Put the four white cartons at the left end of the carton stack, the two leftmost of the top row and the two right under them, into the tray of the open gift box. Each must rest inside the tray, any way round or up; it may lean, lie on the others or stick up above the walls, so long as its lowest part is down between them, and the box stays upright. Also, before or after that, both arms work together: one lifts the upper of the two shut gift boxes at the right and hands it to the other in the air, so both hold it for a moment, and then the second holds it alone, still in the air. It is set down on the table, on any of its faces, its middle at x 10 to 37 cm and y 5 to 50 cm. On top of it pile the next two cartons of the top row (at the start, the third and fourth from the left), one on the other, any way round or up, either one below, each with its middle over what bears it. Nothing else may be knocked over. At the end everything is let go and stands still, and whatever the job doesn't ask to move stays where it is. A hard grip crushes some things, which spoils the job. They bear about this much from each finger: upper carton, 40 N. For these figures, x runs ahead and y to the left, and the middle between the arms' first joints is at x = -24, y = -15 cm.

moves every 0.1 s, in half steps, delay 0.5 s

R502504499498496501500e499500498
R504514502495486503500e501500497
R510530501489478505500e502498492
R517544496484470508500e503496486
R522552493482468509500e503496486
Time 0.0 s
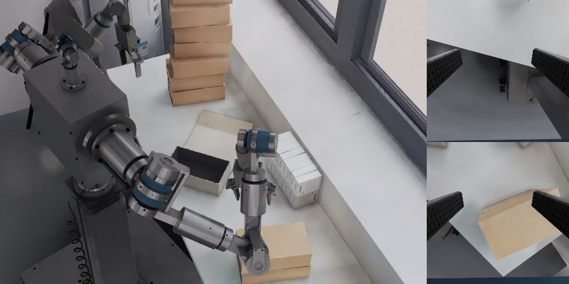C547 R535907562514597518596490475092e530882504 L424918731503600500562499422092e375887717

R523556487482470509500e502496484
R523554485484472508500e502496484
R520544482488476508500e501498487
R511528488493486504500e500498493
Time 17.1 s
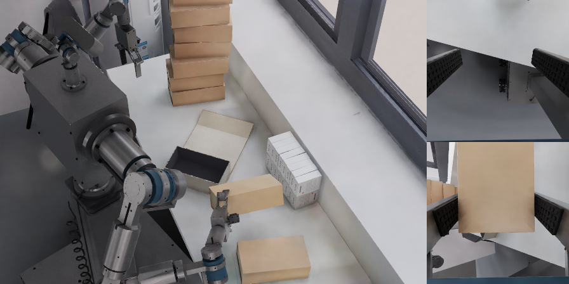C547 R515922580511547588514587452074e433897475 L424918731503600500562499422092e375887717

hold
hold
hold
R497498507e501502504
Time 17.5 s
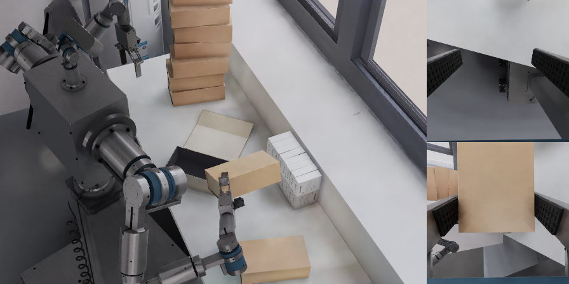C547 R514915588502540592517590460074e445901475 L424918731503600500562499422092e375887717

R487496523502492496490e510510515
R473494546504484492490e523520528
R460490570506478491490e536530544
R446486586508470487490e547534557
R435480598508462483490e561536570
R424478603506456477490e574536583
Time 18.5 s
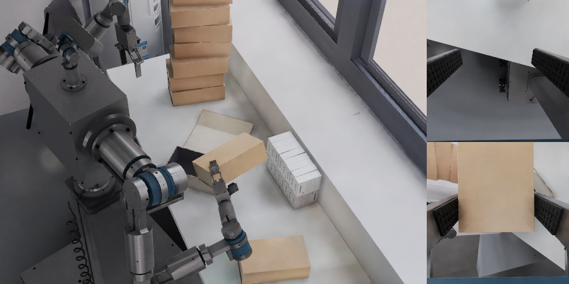C547 R502913606483537592535589471074e455908488 L424918731503600500562499422092e375887717

R428504562499446451490e598484606
R444516546494448447490e597472604
R466524532492452443490e595460600
R491530523489456443490e589450592
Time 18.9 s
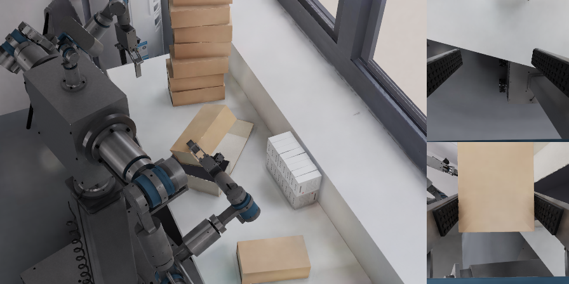C547 R483910627459541581563577492074e473912507 L424918731503600500562499422092e375887717

R513532516487460444490e582442585
R533528510488466446490e573440574
R545522506487474451490e562440562
R553518504488480456490e551444552
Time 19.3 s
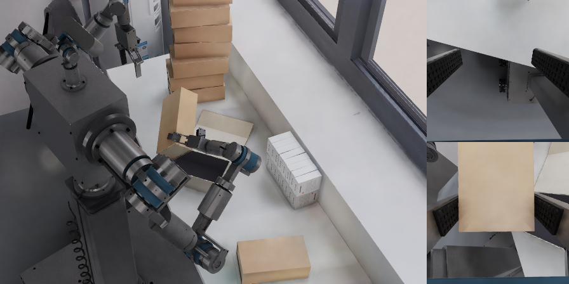C547 R470913637451562561585548519074e492908528 L424918731503600500562499422092e375887717

R552510502490484463490e541452540
R540504500492490474490e529462529
R526500500495496484490e515478516
R510498501498498494490e506492506
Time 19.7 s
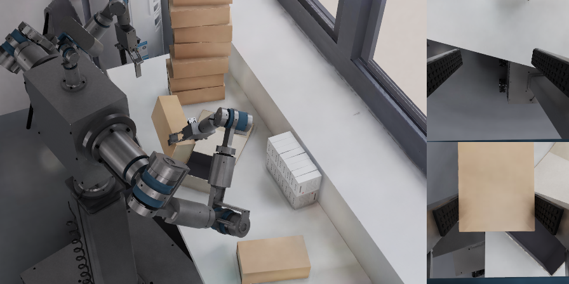C547 R476920638466584543590517540074e507897543 L424918731503600500562499422092e375887717

hold
hold
hold
hold
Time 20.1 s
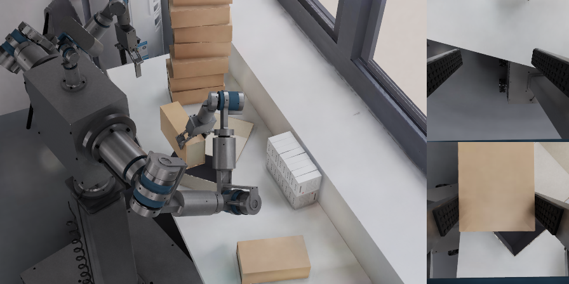C547 R484921638481592535588501547074e514889550 L424918731503600500562499422092e375887717

L512486482501514497500
L525474465498530494500
L530470459497536492500
L529468460499534491500e504474524
L529468460500534493500e496468531
L526468464500534493500
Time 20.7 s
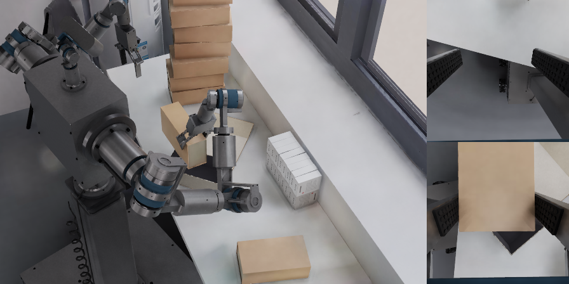C547 R484921638481592535588501547074e515889551 L424917730503600500560498420092e376886718

L530468461499534491500
L530468459497534492500e508466523
L529468460498534494500e502460532
L525468462500534493500
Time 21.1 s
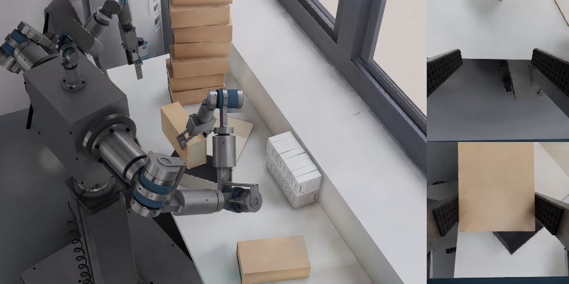C547 R484921638481592535588501547074e515889551 L430910721508600498537495407092e379883720

L529468460500534493500
L530468459498534494500e512464518
L530468459497534492500e507460522
L527468461499534491500
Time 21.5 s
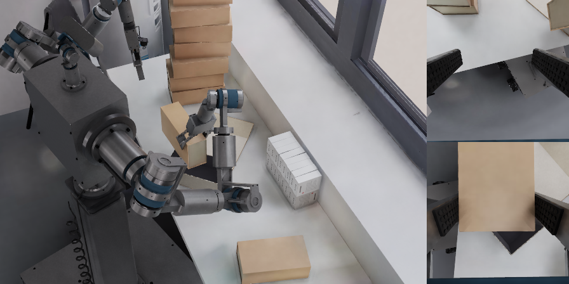C547 R484921638481592535588501547074e515889551 L436903712513599494511492401092e381876723

L529468460499534491500
L529468460500534493500
L516480477499520496500e512476507
L506494494e497486509
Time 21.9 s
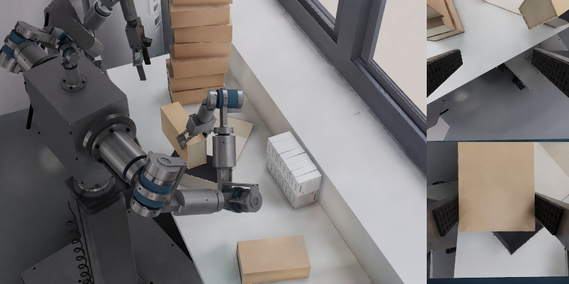C547 R484921638481592535588501547074e515889551 L442897703516598489485491402092e385870726

hold
hold
L506502491500504500500e505500497
L522512471499516498500e512504490
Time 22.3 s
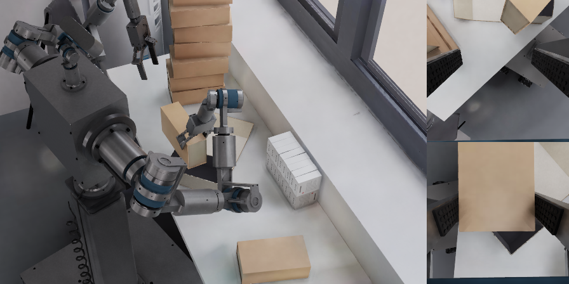C547 R484921638481592535588501547074e515889551 L448891695519597484463492407092e388865727

L541522446497532495500e521508481
L556532425496542493500e530512473
L564538412496548491500e537514466
L566540404497552488500e538514463
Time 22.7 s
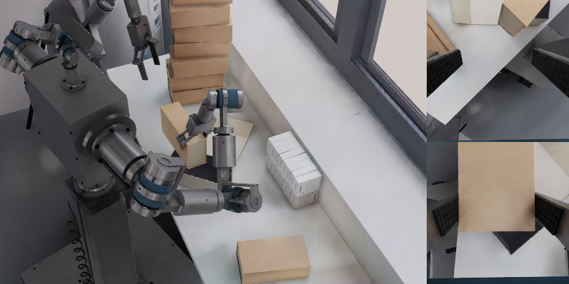C547 R484921638481592535588501547074e515889551 L447891696518597484462492408092e389865727

L562540404498550489500e538510463
L552536415498544489500e533508466
L540528433499534491500e525508472
L523518459500520493500e515504483
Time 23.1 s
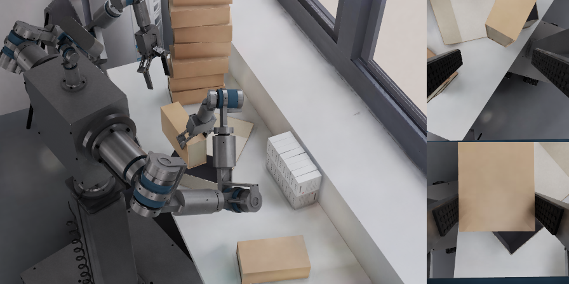C547 R484921638481592535588501547074e515889551 L459897682518596477436493424092e394866723

L509506485501508497500e506502494
hold
hold
hold
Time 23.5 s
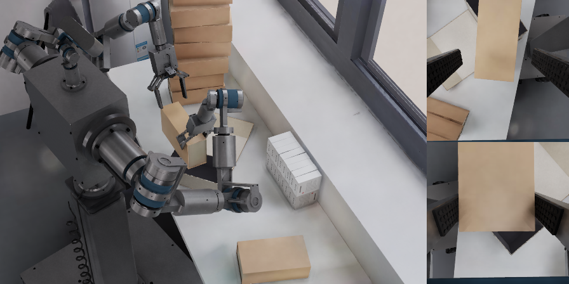C547 R484921638481592535588501547074e515889551 L470904664516594470414499449092e400868716

hold
R500480500
R499458498
R500452500
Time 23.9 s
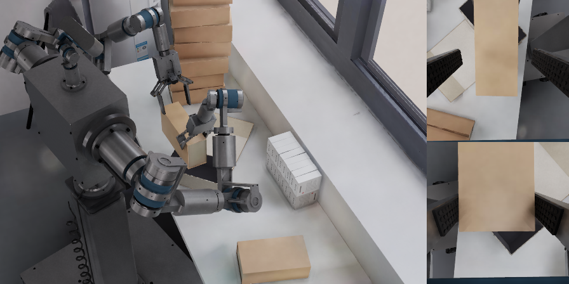C547 R484921638481592535588501547074e515888551 L471905661517594469412500452092e402868715

R498456501e486488530
R500456500e481490534
R498456501
R498474501
R498492501
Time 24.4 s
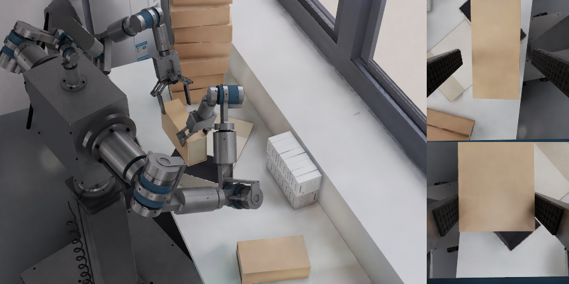C547 R484915638481592535588501547074e515886554 L471905661517594469412500452092e402868715

hold
hold
L502500499500500500460
L502500499500500500460
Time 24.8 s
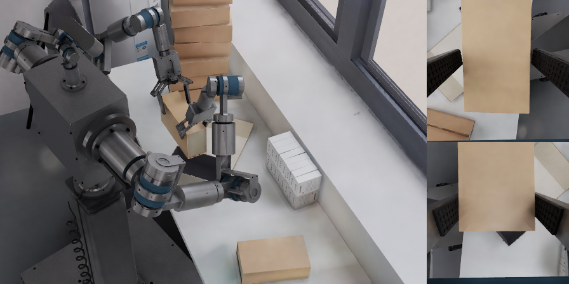C547 R484907639481592535588500547074e514883559 L471905661517594469412500452092e402868715

L500500500500500500460
L500500500500500500460
L500500500500500500460
L500500500500500500460
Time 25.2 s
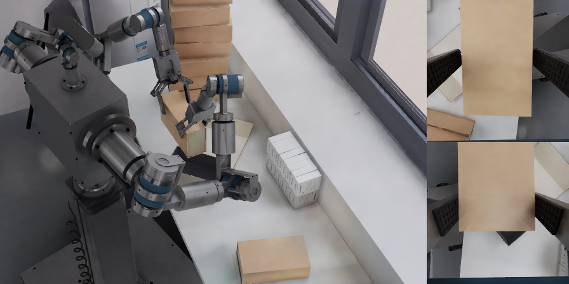C547 R484907638481592535588500547074e514883560 L471905661516594469412500452082e402868715

hold
hold
hold
hold
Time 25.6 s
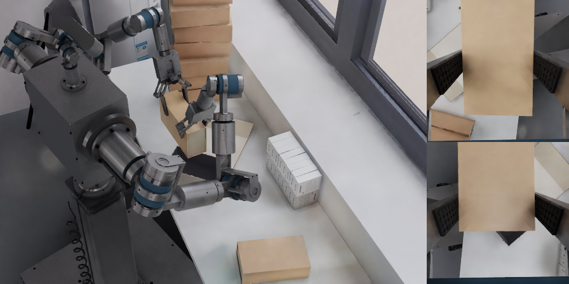C547 R484907638481592535588500547074e514883560 L471905662517594469412500452074e402868715

hold
hold
R502500499500500500520
R500500500500500500520
R500500500500500500518
R502502499500500500507
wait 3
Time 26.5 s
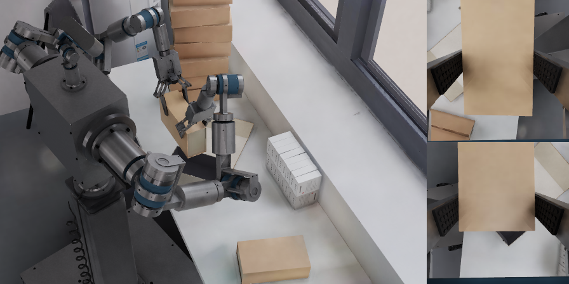C547 R484906639481592535588501547086e514883560 L471906662516594470412500452074e402868715

R513464477
R524430453
R528424455502504499500
R528434462503508501500e505476516
R525456484506520501500e493494512
R520476501508532502500
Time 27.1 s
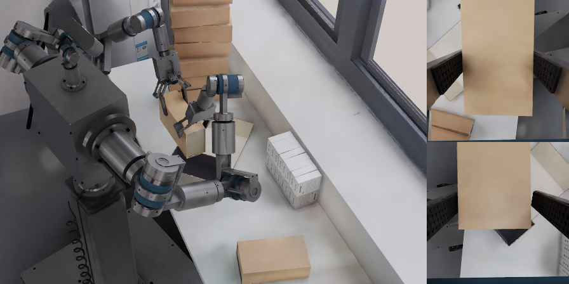C547 R484904637480592535588501547091e515881560 L470906662516594470412499452074e402868715

R520484508510534501500
R522486507510534501500
R522484507508532502500
R519484507508532502500
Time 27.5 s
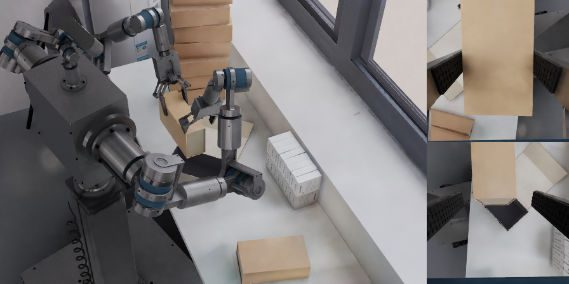C547 R491890630483591539592500539091e517877562 L470906662516594470412499452074e402868715

R519484507508534502500
R519486507507534500500
R519486507506534498500
R519486507506534498500
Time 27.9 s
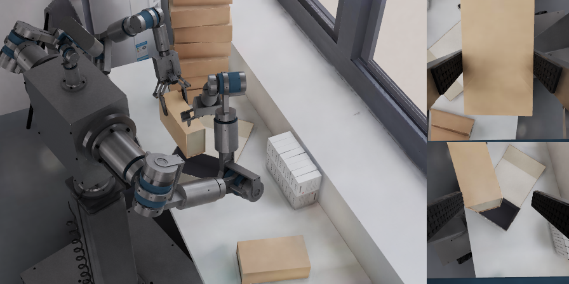C547 R495886631494588548599499515091e516877563 L470906662516594470412499452074e402868715

R516486506506534498500e479496523
R516486506506534498500e477494527
R516486506506534498500
R516486506503534498500
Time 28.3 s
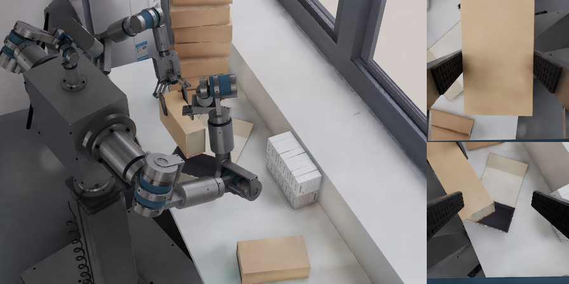C547 R499884633506585552599500488091e514877565 L470906662516594470412499452074e402868715

R515486505503534498500
R515486505503534498500
R516488506503536498500
R516488506503536498500
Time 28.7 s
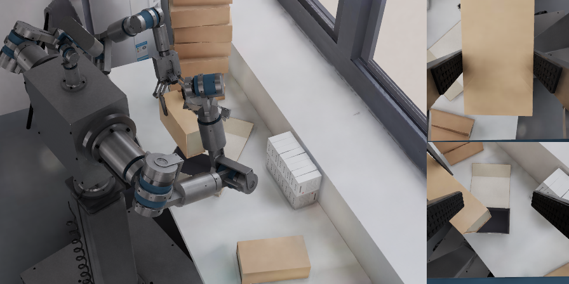C547 R503881634521583552593500463091e510875569 L470906662516594470412499452074e402868715

R509492503502518499500
R501496502e489502505
Re489506502
hold
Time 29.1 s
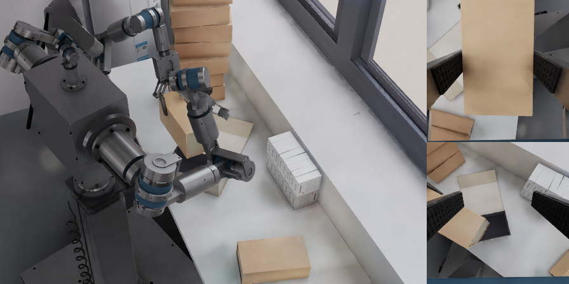C547 R507878635537581546578501437091e507871575 L470906662516594470412499452074e402868715

hold
hold
L493506514e487506509
L472524552497502502490e455516530
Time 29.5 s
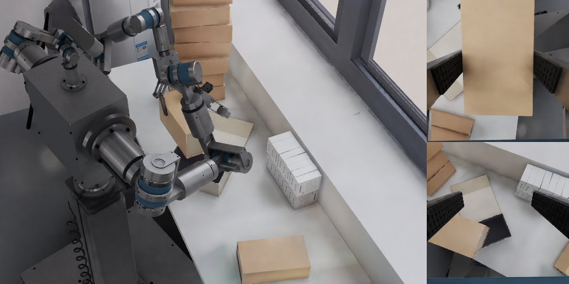C547 R508876636540580545574500433091e506870577 L470906662516594470412499452074e402868715

L446544596495504503490e415526553
L419554628497504502490e381526566
L398554644498504501490e359520569
L388548646500504500490e351506562
L389534630503504501490e363494550
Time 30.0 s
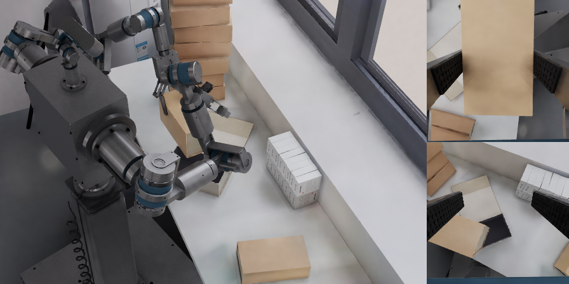C547 R508876636540580545574500433091e506870577 L469907666516594469412499453074e396870718

L406520600504504499490e390486534
L441510560e433490518
L477504523e473496506
L495500503
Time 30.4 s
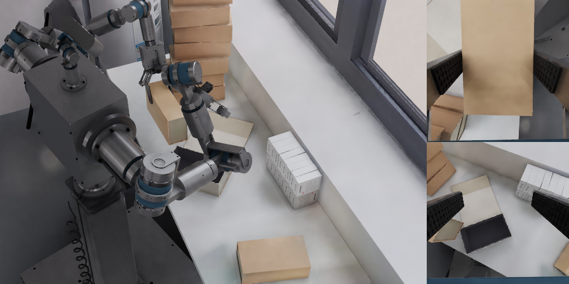C547 R508876636540580545574500433091e506870577 L449918695514593467409499458074e373873730

hold
hold
hold
L503536501e493514493
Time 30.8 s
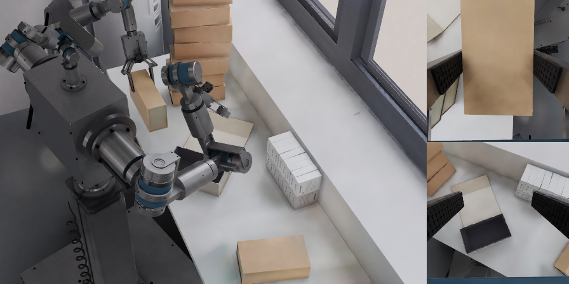C547 R508876636540580545574500433091e506870577 L436921710514594469409500459074e356871735

L503602501e476542478
L497618499e470548472
L493562497e483524485
L496514498
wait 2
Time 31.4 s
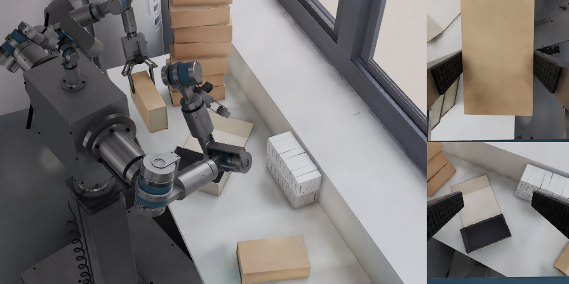C547 R508876636540580545574500433091e506870577 L437930710515594469409501460074e354874734

hold
hold
L500506500
L500512500
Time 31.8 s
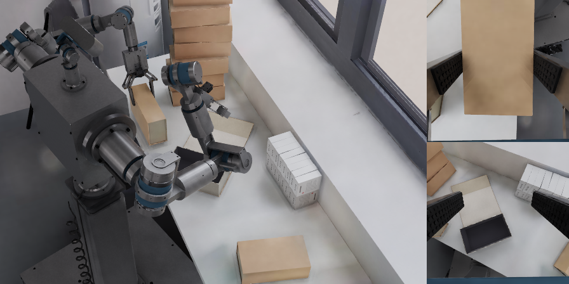C547 R508876636540580545574500433091e506870577 L435939709513594469409499459074e351878731

L500514500
L499514498
L499508498500502500521
L500502500500502500521
L500500500500500500519
L500500500500500500506
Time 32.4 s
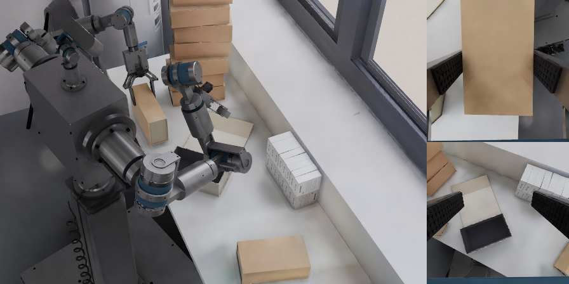C547 R508876636540580545574500433091e506870577 L436940710514594469409500459074e351878731

hold
hold
hold
L498456501
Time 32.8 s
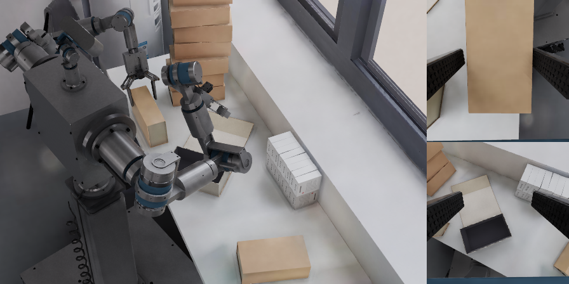C547 R508876636540580545574500433091e506870577 L435941709513594469408500460092e350879731

L498414501
L480406520
L459418539
L450424547
L448424548
L448424548
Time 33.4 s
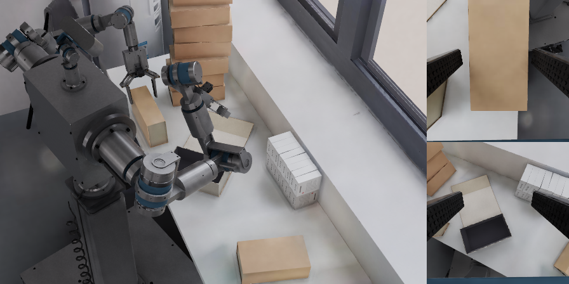C547 R508876636540580545574500433091e506870577 L436933708514594468408500460092e350876733

L447424547
L468456528
L492488510
hold
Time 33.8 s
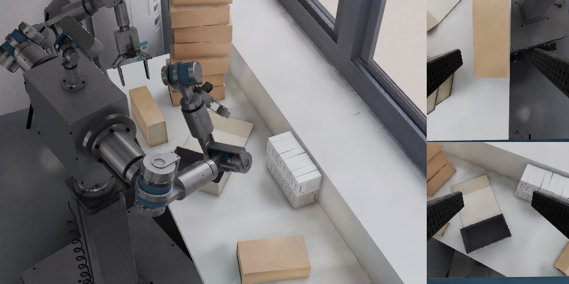C547 R508876636540580545574500433091e506870577 L426916717514594468408500460092e347867738

hold
hold
R506502501500502500500e500502500
R518506510499506506500e501504497
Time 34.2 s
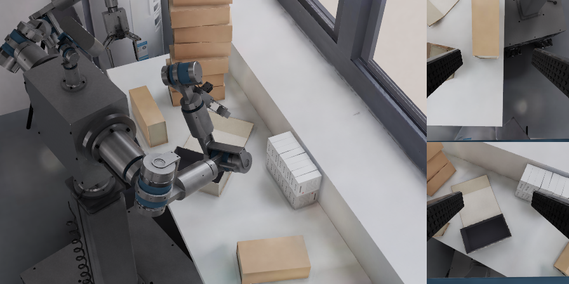C547 R508876636540580545574500433091e506870577 L419905724515594469408501460092e342860741

R537512516498512511500e501504494
R556522523497516517500e501508494
R573536524493520522500e502510492
R587552519489522524500e501510490
R597570513489524524500e502512489
R601590501488524525500e503514486
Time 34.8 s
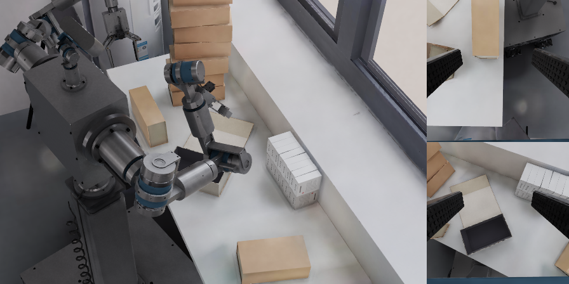C547 R511877638538582543572503430091e505871577 L419905724515594469408501460092e342860741

R599606487485522524500e503514486
R589618475481522522500e501512487
R575624465480518520500e502510489
R561622458482514519500e502510489
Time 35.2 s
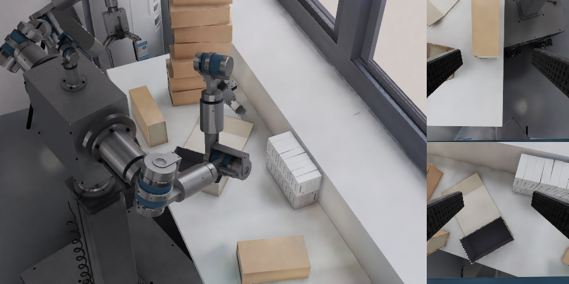C547 R528888642530590532559509420091e505873575 L419905724515594469408501460092e342860741

R544614454483510518500e502510489
R527598458485506514500e503508491
R516574466488504510500e503506493
R507544478492502505500e502502496
